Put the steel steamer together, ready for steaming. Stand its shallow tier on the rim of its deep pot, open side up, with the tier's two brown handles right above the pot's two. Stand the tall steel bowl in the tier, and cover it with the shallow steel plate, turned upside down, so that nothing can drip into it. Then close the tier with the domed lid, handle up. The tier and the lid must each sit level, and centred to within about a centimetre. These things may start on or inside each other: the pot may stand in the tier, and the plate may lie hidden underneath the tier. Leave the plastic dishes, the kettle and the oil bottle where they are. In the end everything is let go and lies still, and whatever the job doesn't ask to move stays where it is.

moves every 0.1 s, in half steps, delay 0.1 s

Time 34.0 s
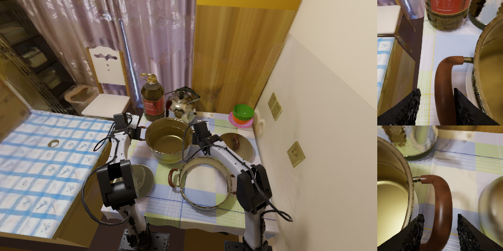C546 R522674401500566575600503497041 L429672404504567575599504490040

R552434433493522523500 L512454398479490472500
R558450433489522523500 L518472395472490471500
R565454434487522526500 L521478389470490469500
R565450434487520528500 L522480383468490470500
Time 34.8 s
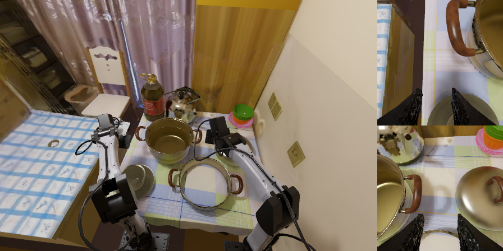C546 R538654385502567574599510488041 L423669378504584554600502491037

R538444445493516529500 L518490401473486479500
R540436445494516531500 L514492400472486481500
R549422438496518533500 L509498390468486482500
R536428447500516530500 L515496408474484483500
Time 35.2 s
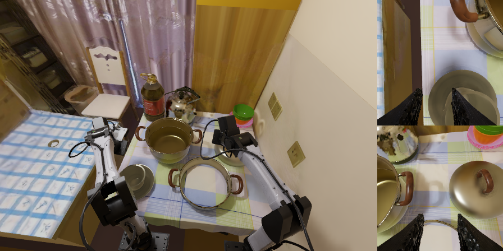C546 R546649380503570571598512484041 L421670367505591542599500488037

R535428441500516530500 L517500407474484481500
R537434437496516531500 L515502406472484481500
R546434432494518531500 L508504394467484480500
R552428427494516531500 L513518408470482481500
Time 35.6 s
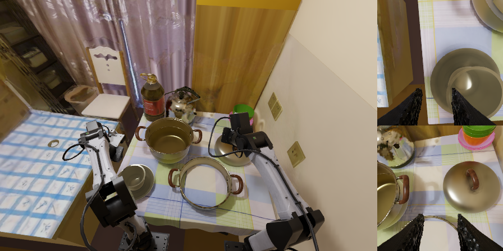C546 R553641374503570571597516480041 L417672356505595530599499486037

R549426422495514529500 L523532425476482481500
R541432425495512527500 L531542440480482480500
R524452435493508523500 L532540448481480478500
R517464442491508523500 L530518462490476481500
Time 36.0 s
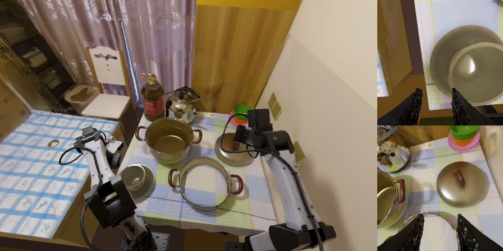C546 R563631367504570571594521474041 L416677348506598519599497484037

R516472448491508523500 L529504472494476485500
R519474453491510523500 L529504474494474483500
R515476458493508523500 L529502474494474483500
R508480463493508523500 L531502474494474483500
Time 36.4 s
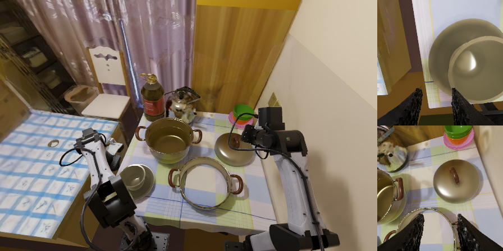C546 R568627362503572569593522472041 L415678347506598518599497483037

R502488468491508523500 L529502476496474482500
R499490472492508521500 L531502476496474482500
R499494478492508521500 L531502476496474482500
R496500482492508521500 L531502476496474482500
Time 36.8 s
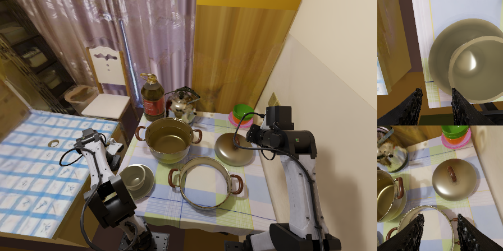C546 R571624359503573569593524471041 L415678347506598518599497483037

R492500487492508521500 L531502474496474482500
R489500489494506519500 L531502474494474483500
R489498491496506519500 L528498479496474484500
R493502495497506512500 L526494481498474484500
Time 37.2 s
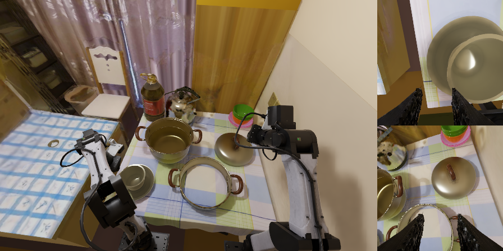C546 R571624359502574567593524471041 L416679346507598516599496483037

R496504498499504506500 L526494481498474484500
R496504498499504506500 L526494481498474484500
R494504499499506510500 L528494483498474486500
R494502499499508512500 L528492483498476486500
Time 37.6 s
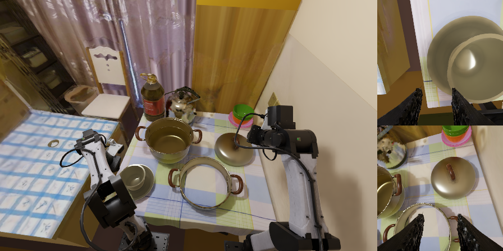C546 R571625359502574567594521474041 L416679346507598516599496484037

R496500498500510514500 L526492483498476486500
R496498498500510514500 L526490485498478486500
R494498499500510514500 L526490485498478486500
R494498499500510514500 L524490485498478486500
R494498499500510514500 L524490485500478486500
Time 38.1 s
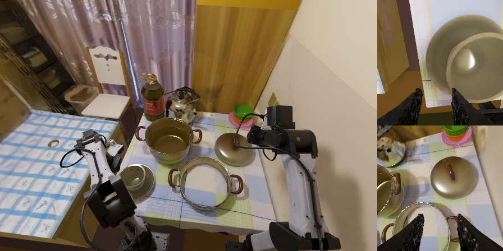C546 R571625359502574567594520474041 L416680346508598516599495484037

R494498499500510514500 L525490487501478488500
R494498499500510514500 L525490487501478488500
R494498499500510514500 L525490487501478488500
R494498499500510514500 L525490487501478488500
R496498498499508512500 L525490487501478488500
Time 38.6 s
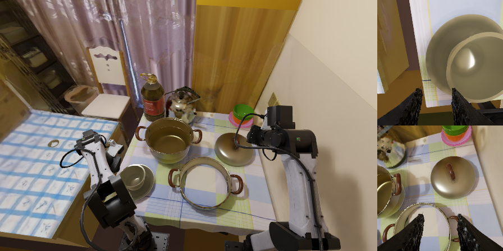C546 R571625359502574567594522473041 L416679345508598516599495485037

R496498498501506508500 L523490489501480488500
R496496498501504506500 L517494492499482488500
R496496498501502506500 L512500497497486492500
R498496498 L508502499497488494500
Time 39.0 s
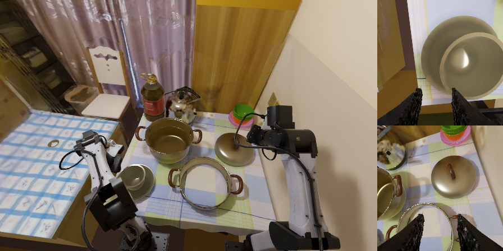C546 R571625359502575567593524471041 L418678344510598517599492489037

R498496498 L504502500499488494500
R496496498 L504502500499490494500
R496496498 L504502500500490496500
R496496498 L504502500498490496500
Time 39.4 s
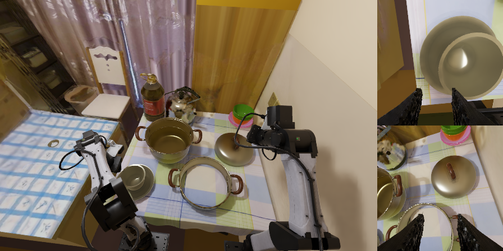C546 R571625359502575567593524471041 L419678344510598517599491490037

R496496498 L504502500498490496500
R496496498 L502502500498490496500
R496496498 L502502500498490496500
L502502500498490496500
L502502500500490496500
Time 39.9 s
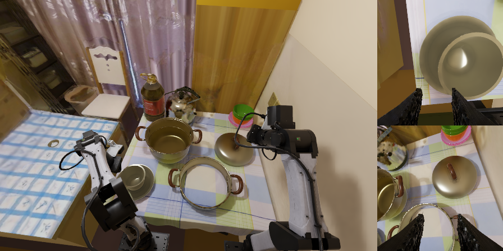C546 R571625359501574567592525470041 L419678344511598517599491490037

L502502500500490496500
L502502500498490496500
L507522507500488496500
L512542513502484496500
L510568517502484498500
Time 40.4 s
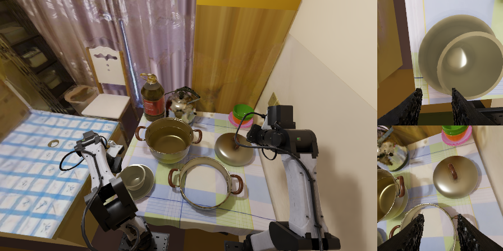C546 R571624359501574567592526470041 L420680343512598515599490491037

L503578528504486500500
L496552535506490503500
L492544537509490505500
L490546537508490503500
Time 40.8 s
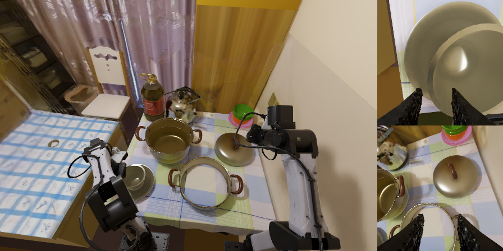C546 R571625359501574567592526470041 L422690343513598513599487494037

L496554531504492502500
L495548529502492502500
L495534529502492502500
L495528523502492500500
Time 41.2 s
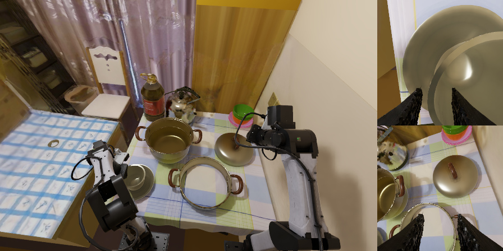C546 R571625359501574567592526470041 L422695345512598516599489495037

L490520515500496500463
L489516509500500500463
L491516507498498500486
L493516507498498500492
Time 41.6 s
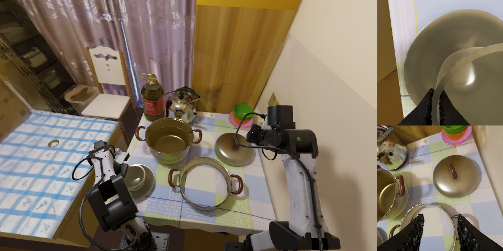C546 R571625359501574567592526470041 L422696346511598517599490494009

L493516509498496498492
L493516509498494498492
L493516509498494498492
L493516509498494498492
L500486504498494498492
L508456501498494496492
L544430499495492495492
L578408499495490495492
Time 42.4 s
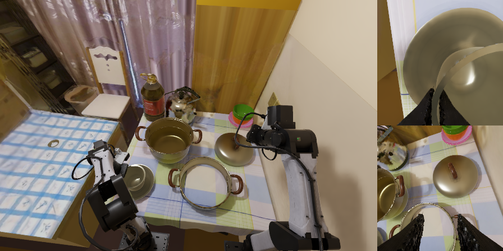C546 R571625359501574567592526470041 L422694345512598516599489494009

L610400493495490495492
L623396481496490497492
L606408477494486497492
L590424477492484497492
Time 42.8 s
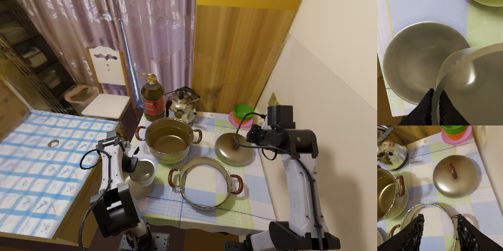C546 R571625359501574567592526470041 L439681346515598515599487491009

L578436479492482499492
L548454482494482501492
L551454486498484502492
L557452489500484502492
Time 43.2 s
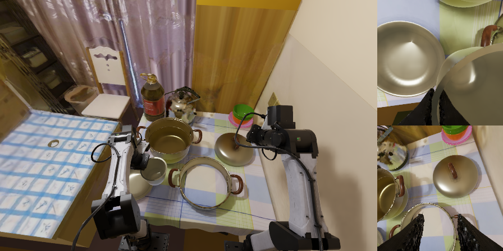C546 R571625359501574567592526470041 L452674344517598511598484492009

L572448493502486502492
L554454494504488502492
L552462496506486501492
L558466499508486501492
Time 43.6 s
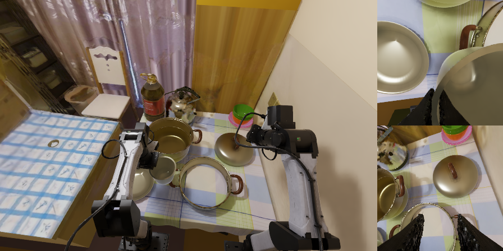C546 R571625359501574567592526470041 L463670343517598509598483492009

L575464507510488501492
L557466509512488501492
L554472516512484499492
L559482521514484498492
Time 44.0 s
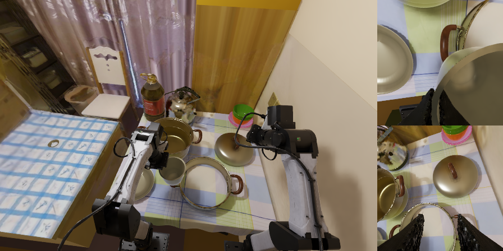C546 R571625359501574567592526470041 L474669342518598509598483491009

L576484527516486498492
L568486528516488498492
L567496534516486498492
L569508536514484498492
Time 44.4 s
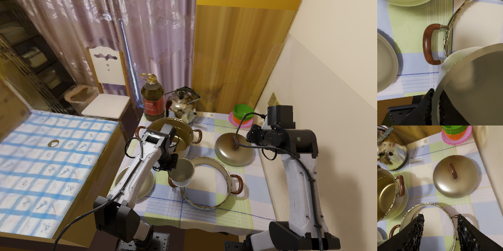C546 R571625359501574567592526470041 L484669340518598510598482491009

L581520537512484499492
L570520534510486497492
L566530532510486497492
L568538528508484499492
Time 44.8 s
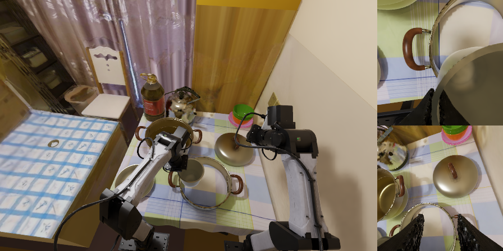C546 R571625359501574567592526470041 L495671341519598511598482492009

L578546527508486499492
L570536528510488499492
L566540528510486497492
L568542530512486497492
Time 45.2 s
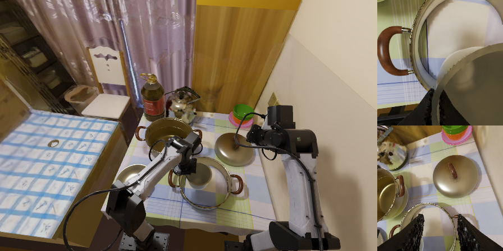C546 R571625359501574567592526470041 L505678341518598510598482493009

L578552527512486497492
L568544526512488497492
L554550528512488497492
L542552531512488499492
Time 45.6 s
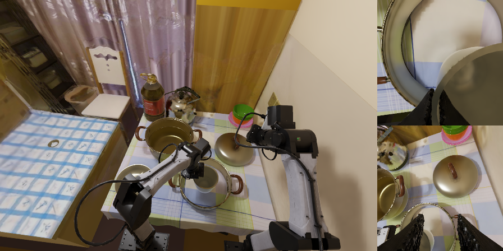C546 R571625359501574567592526470041 L514686340518598510598483494009

L534544530512488499492
L527544527512490499492
L521538528512490497492
L517538526512492499492
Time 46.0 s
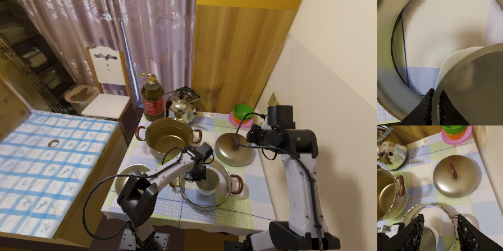C546 R571625359501574567592526470041 L516693340517598510598483495009

L517528526512492499492
L517526526512492499492
L515522526512492499492
L515522524510494499492
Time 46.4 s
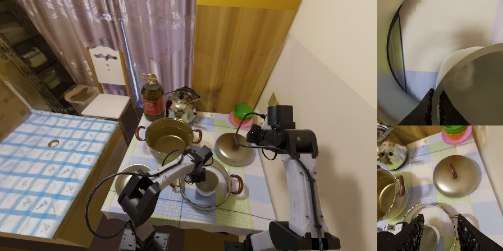C546 R571625359501574567592526470041 L516698341517598511599483496009

L515522522510494501492
L515518522510494501492
L513516523510494499492
L513516523510494501492
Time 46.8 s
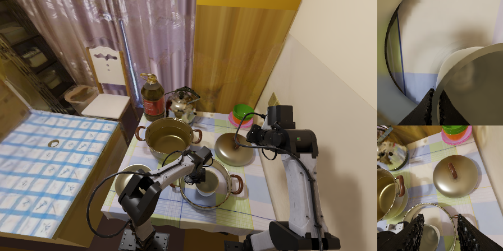C546 R571625359501574567592526470041 L516699341517598511598483496009

L507514523510496501492
L501510524510500503492
L501510524510500503492
L503510524510500503492
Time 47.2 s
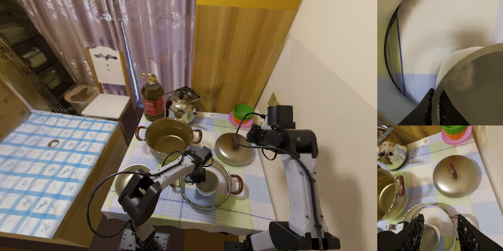C546 R571625359501574567592526470041 L516699341518598511598483495009

L505510522508500503492
L505510522508498503492
L505510522508498503492
L505510522508498503492
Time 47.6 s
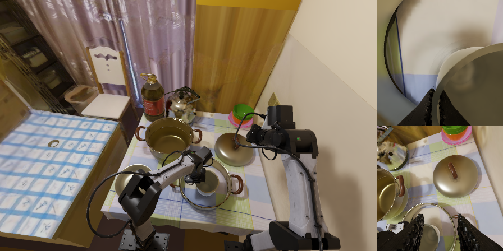C546 R571625359501574567592526470041 L516699341518598511598483494009

L505510522508498503492
L505510522508498503492
L505510522508498503492
L504510520508498501492
L502510518508498501492
L501510512504498502492
L501510508
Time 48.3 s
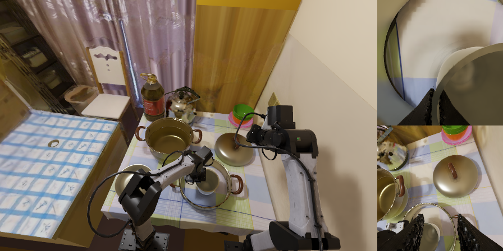C546 R571625359501574567592526470041 L517699342518597514598483494009

L499510508
L499510508
L499510508
L499510508
L499510508
L499510508
L499510508
L499508508
L499508506
L499510506502498504518
L499508506502498504518
L498508504502498504514
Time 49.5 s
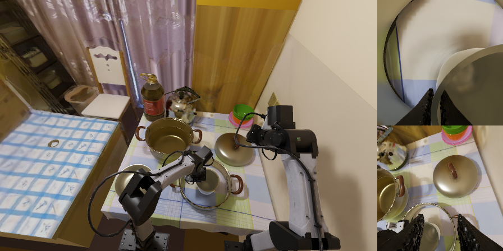C546 R571625359501574567592526470041 L517700344518597515598483494018

L495496495
L497490490
L495490489
L491452471492498497500
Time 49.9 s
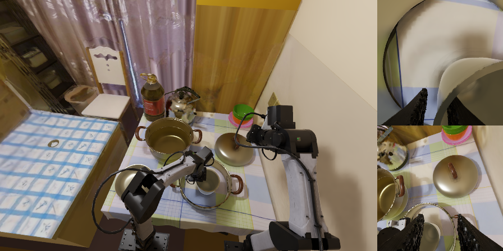C546 R571625359501574567592526470041 L518702346517597517599484494025

L484414454489498495500
L481386444489498495500
L483362438493496493500
L471384423496482498522
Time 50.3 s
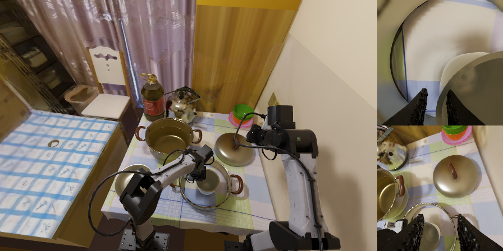C546 R571625359501574567592526470041 L516696344516597517599485495025

L460420404497470506522
L452446397500460514511
L446458406504452516500
L443464424508448517500
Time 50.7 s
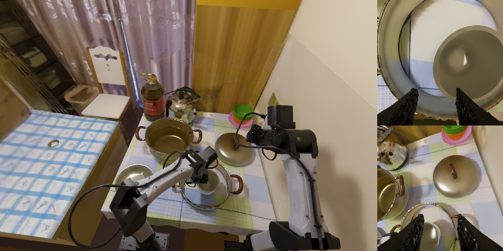C546 R571625359501574567592526470041 L516685335513597521599485503046

L442468438512444517500
L442476451516444520500
L442484455517444522500
L438492457519444522500
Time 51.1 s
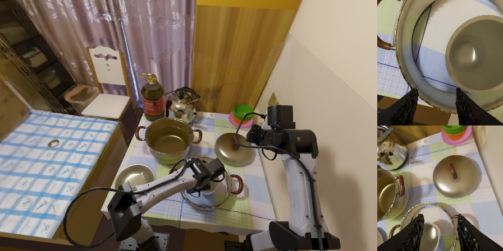C546 R571625359501574567592526470041 L514684328501595530597491524046

L435500459519444524500
L429512458519444526500
L429518460519444526500
L436508469515458520500
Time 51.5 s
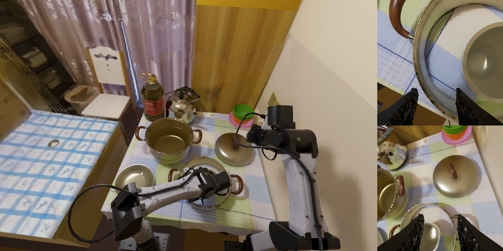C546 R571625359501574567592526470041 L511687324487592538589494544046

L446506486512468513500
L455506497509478509500
L462510501507484507500
L472506503506488503500
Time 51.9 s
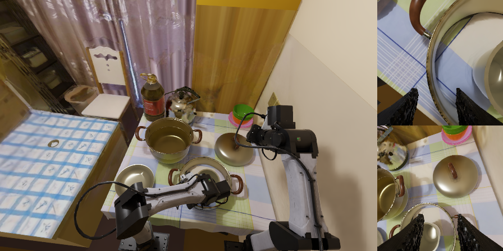C546 R571625359501574567592526470041 L507692322479589540583495556046

L476504505504490502500
L476502505504490502500
L476502503502490502500
L478498501502492502500
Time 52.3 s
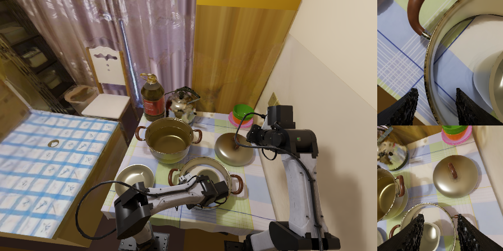C546 R571625359501574567592526470041 L507695324479588542581492558046

L478494499502492504500
L475490497501494506500
L474490499501498510500
L474490499502502514500
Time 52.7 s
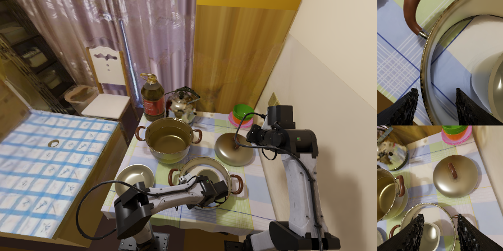C546 R571625359501574567592526470041 L508696325480588543580489559046

L472490499502502514500
L471490497499502512500
L471488493499502512500
L473488493499500512500
